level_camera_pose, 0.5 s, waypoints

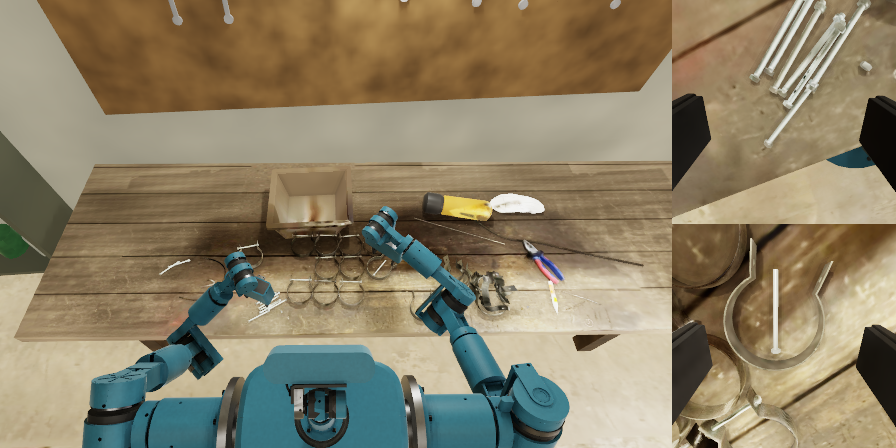R 182 1198 697, 8 99 11, 79 1 -61, 72. L -254 1208 537, 4 100 7, 91 0 -42, 71. Camera 1303, 1 82 57, 100 -1 0
R546799424508599511579501439072 L436802384504600507591500458071

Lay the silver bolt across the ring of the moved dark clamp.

done
